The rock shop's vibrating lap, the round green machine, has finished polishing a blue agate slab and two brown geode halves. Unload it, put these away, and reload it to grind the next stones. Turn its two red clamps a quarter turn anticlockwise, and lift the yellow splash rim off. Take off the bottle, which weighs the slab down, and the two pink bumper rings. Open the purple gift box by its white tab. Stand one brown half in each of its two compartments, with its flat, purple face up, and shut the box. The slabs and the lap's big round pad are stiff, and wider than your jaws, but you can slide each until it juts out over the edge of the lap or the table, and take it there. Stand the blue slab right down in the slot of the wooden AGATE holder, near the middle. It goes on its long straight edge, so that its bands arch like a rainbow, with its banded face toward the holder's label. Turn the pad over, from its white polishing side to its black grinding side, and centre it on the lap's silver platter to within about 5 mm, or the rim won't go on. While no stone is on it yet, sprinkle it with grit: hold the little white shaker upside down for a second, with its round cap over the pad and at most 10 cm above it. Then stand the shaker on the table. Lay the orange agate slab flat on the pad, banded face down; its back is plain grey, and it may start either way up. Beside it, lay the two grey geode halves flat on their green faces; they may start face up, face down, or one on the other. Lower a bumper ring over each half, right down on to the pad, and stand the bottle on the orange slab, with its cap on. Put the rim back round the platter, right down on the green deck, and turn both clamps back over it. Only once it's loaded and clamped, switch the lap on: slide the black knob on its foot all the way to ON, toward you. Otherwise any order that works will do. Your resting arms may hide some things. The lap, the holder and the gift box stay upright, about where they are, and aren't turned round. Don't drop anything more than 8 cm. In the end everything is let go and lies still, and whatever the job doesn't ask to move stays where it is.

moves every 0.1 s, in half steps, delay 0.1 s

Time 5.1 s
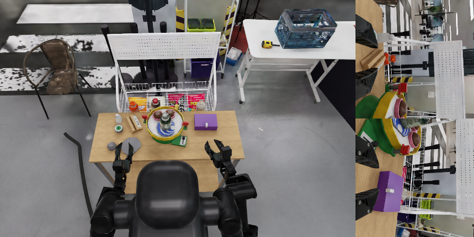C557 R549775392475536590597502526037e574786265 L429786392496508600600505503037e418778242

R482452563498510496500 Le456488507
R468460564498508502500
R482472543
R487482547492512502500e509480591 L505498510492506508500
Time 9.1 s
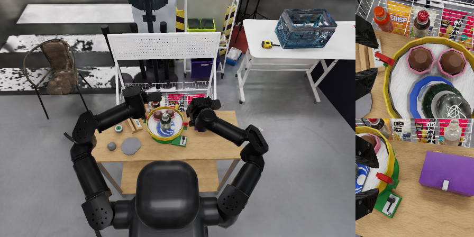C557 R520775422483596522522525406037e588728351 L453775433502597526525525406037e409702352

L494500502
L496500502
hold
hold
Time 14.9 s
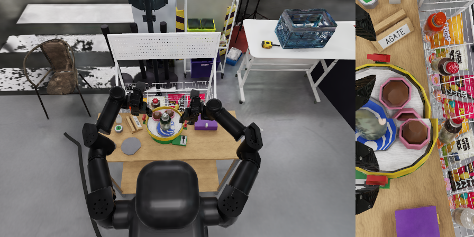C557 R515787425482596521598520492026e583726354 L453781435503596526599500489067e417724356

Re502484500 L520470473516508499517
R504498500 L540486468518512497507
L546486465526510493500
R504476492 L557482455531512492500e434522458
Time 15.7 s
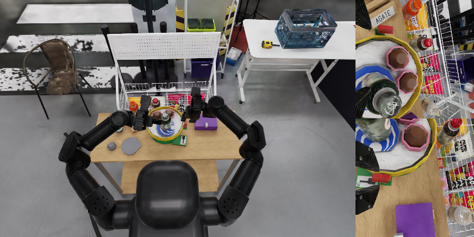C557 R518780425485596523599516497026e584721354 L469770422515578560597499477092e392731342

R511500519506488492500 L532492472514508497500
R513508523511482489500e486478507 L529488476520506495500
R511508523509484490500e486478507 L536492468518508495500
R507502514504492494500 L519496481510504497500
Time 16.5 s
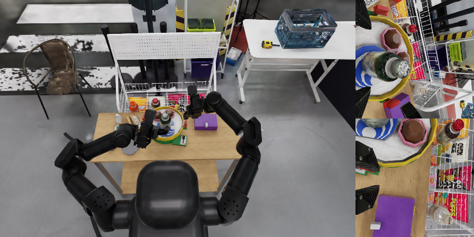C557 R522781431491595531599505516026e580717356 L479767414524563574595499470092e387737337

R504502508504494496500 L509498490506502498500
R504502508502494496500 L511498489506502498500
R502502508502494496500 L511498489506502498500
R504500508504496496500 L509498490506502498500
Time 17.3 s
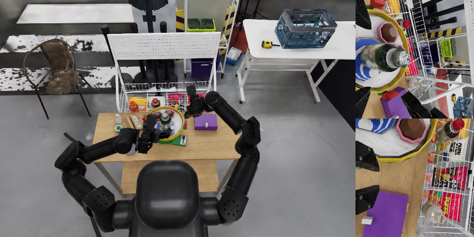C557 R523782434493594534598500521026e579717356 L483765411527557578595500467092e387739336

L505516514
L510528531
L510534537
L506530534
L507526526
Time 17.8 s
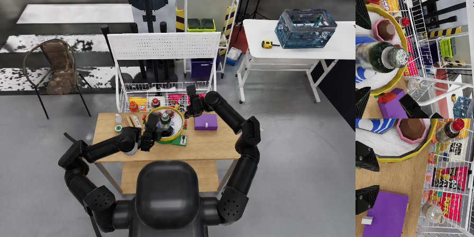C557 R523782434493594534598500521026e579717356 L485770416527557578594500467092e389740337

L503516514
L503512512
L503512516
L503514514
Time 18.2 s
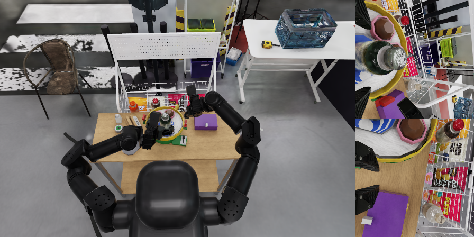C557 R523782434493594534598500521026e579717356 L486773420527557578595500467092e391742339

L503512512
L503512510
L503512512
L503512512
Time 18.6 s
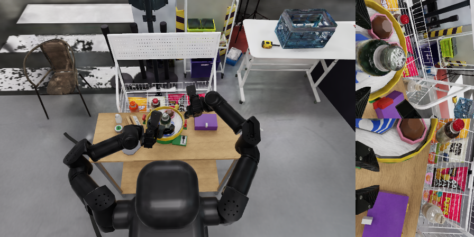C557 R523782434493594534598500521026e579717356 L487775423527557578595500467092e392742340

L502508506
L500504502
hold
hold
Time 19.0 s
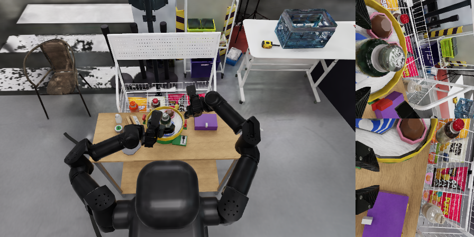C557 R523782434493594534598500521026e579717356 L487775424527557578595500467092e393743340

hold
L500502500500500500463
L500502500500500500463
L500502500500500500468
L500500500500500500484
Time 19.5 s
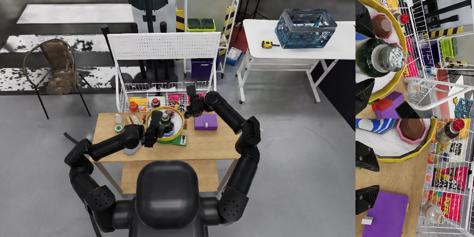C557 R523782434493594534598500521026e579717356 L487776424527557578595500468069e393743340

L500500500500500500488
L500500500500500500488
L500500500500500500488
L498470500
L498440500
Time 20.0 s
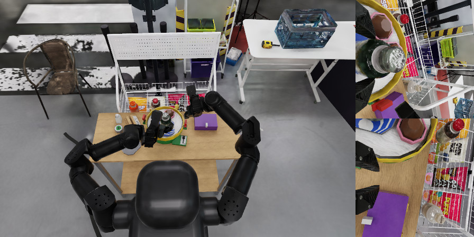C557 R523782434493594534598500521026e579717356 L487776423527558577595500467067e393742340

L498442508
L475454513
L447464509
L431450518
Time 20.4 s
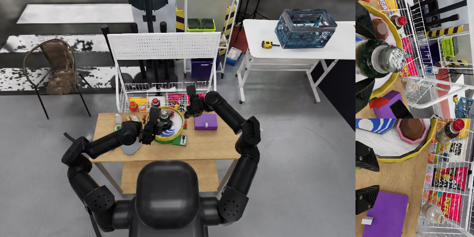C557 R523782434493594534598500521026e579717356 L484768424527559576594500467067e391738340

L463464512
L461476510
L443480511
L421472518
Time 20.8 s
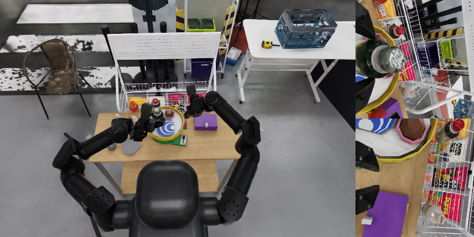C557 R523782434493594534598500521026e579717356 L474764425527558576594499467067e385735336

L449476513e481496479
L449478513e483498481
L441482513
L421478520
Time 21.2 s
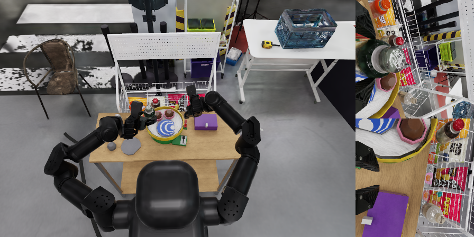C557 R523782434493594534598500521026e579717356 L462762427528558576594500466067e379733329

L447482513
L447478513
L437478514
L419474521
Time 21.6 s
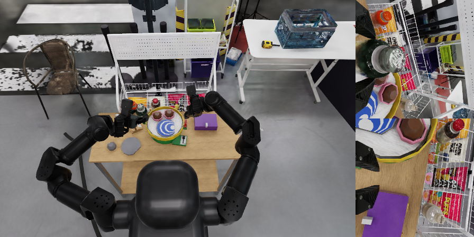C557 R523782434493594534598500521026e579717356 L450760429528558576594499466067e375730324

L447478515
L447482513
L437484514
L419482519
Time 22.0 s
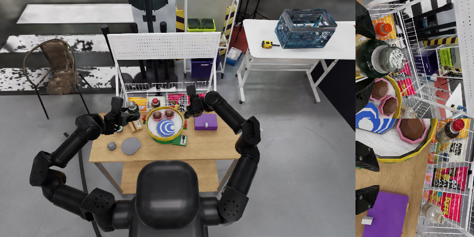C557 R523782434493594534598500521026e579717356 L439759431528558576594499466067e371728319

L447484515
L447488515e495502490
L437494516
L419498519
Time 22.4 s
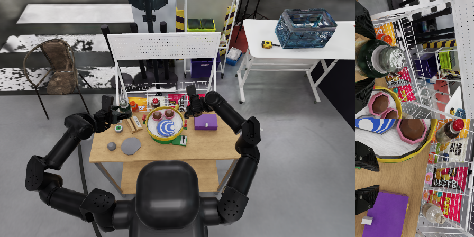C557 R523782434493594534598500521026e579717356 L427758433528558577594500466067e369727315

L445498513
L449504513
L443512517
L425516522
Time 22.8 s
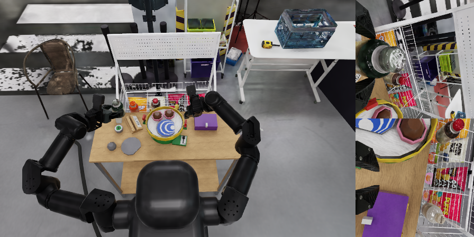C557 R523782434493594534598500521026e579717356 L415761436528558577594500466067e368726312

L449508515
L455516515
L451528519
L437538520
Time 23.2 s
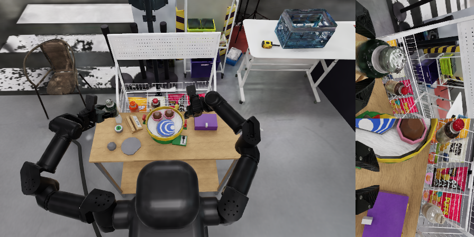C557 R523782434493594534598500521026e579717356 L405765439527558577594500467067e368727310

L457522514
R488502501 L463524516
R476504501498498500500 L461536520
R470506500498496500500 L451550521
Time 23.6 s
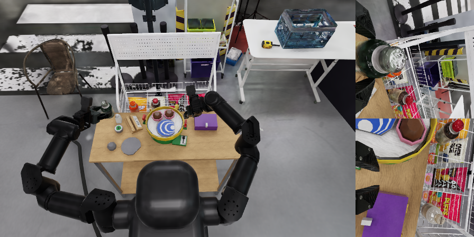C557 R521782434492594534598500522026e578717356 L396773442527558577594500467067e368729311

R484502503 L467530514
R484504503500498500500 L469528516
R476508505 L463536522
R468510502500496500500 L453552519
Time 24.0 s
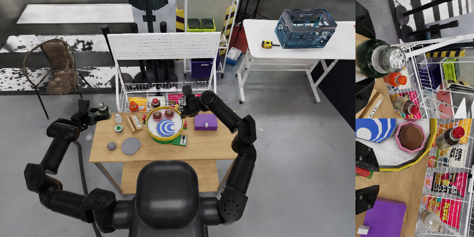C557 R516782434491594533597500524026e574717358 L389782445527558577594500467067e369732313

R480508501 L465532514
R492516506 L473526513e509522511
R495526510 L481526513e511524513
R494528508 L481530509
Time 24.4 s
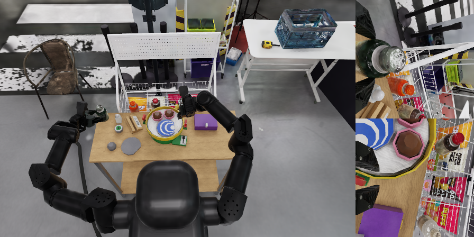C557 R512785435491594533597500526026e571717359 L383791448527558577594500467067e371736315

R496522506 L483520511
R498514504 L489508509
R500516506 L496508506
R500518508 L498506504
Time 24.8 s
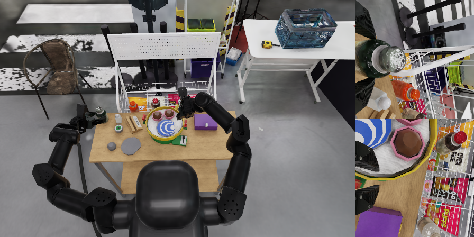C557 R511788436491594533597500526026e569719359 L380797449527558577595500467067e373739317

R500520504 L500510502
R500518504 L498506504
R500518506 L498506506
R500516506 L500506504
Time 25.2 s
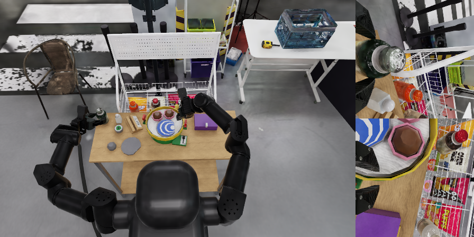C557 R511791437491594533597500526026e568720360 L380800448527558577595500468067e373740317

R500514504 L500504504
R502510502
R502506500
hold
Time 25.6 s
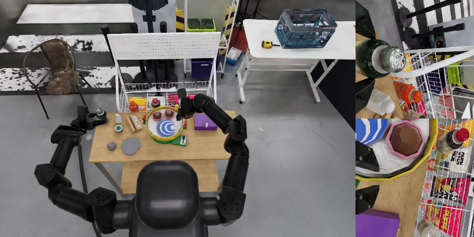C557 R511793438491594533597500526026e567720360 L380801449527557578595500467067e374740318

hold
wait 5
R500500502500500500474 L500502500498500502521
R500500502500500500474 L500502500498500502521
R498500500500498500483 L500496502500500500518
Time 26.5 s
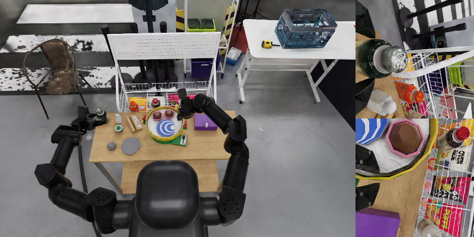C557 R511794438491594533597500525011e567721360 L380802449526558577595500467075e374740318

L498490504502500500508
L500492502
L500494500
hold
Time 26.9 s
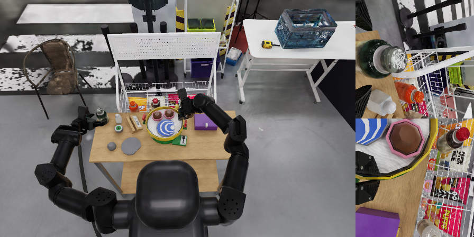C557 R511794438491594533597500526004e567721360 L380801449526558577595500467088e374740318

hold
R500478500498500506497
R502454500495500512497
R500432504497502510497
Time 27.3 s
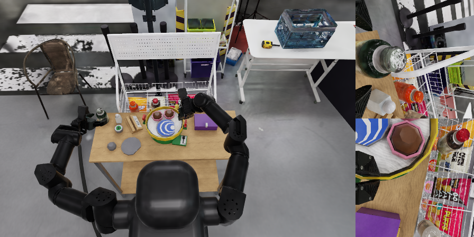C557 R511791437489594531596503526004e566719360 L380801449526558577595500467088e374740318

R502424506
R502448506
R512450499
R525442489
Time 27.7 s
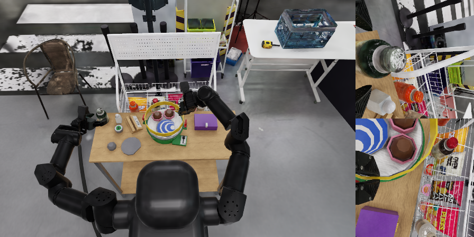C557 R511780437486594531597506526004e567714360 L380801449526558577595500467088e374740318

R524446493
R535466484
R552478471
R564476470
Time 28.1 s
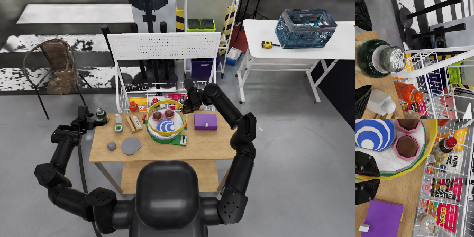C557 R518772434486594531597506525004e573711358 L380801449526558577595501467088e374740318

R533482480
R535490480 L495490486
R548494471 L489480473
R566494468 L488478465
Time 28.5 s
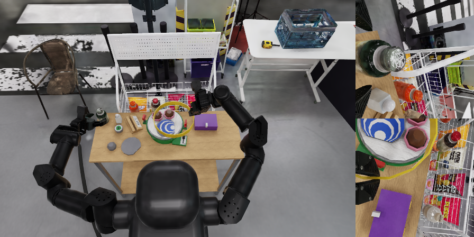C557 R528769429486594531597506525004e584711353 L379799447526557578595500468088e373739316

R535496476 L499490478
R537498476e535512478 L507484474498502500500
R550498469 L514474461496504502500
R566500468 L510464457496506504500
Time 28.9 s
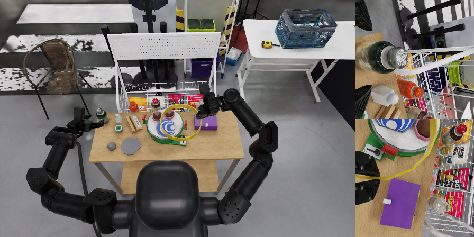C557 R538769423486594531597506525004e593712348 L378794441526558577594500467088e369736310

R535498478 L513480475
R535498476 L536486494496506502500
R548498469 L562488502492510504500
R566496466 L578482506494514506500
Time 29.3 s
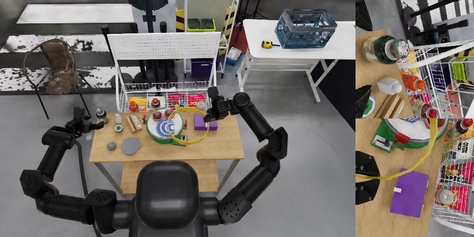C557 R549769418486594531597506525004e601713342 L383791436528562573593501464088e367732307

R535498478 L548488505498510504500
R537502478 L546490503496508504500
R548508469 L558494501492510506500
R566510468 L580488507492514506500
